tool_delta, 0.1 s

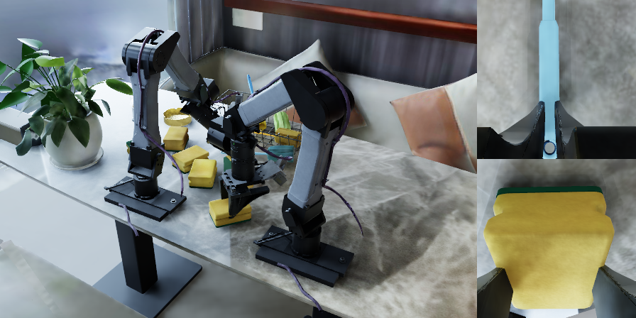R -23 724 956, 1 100 -2, 33 -2 -94, 54. L -24 738 1262, 75 64 -17, -21 -1 -98, 7. Camera 757, 0 52 85, 100 0 0

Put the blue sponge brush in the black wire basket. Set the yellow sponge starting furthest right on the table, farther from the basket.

R501500466500500500491 L510519485500499499494
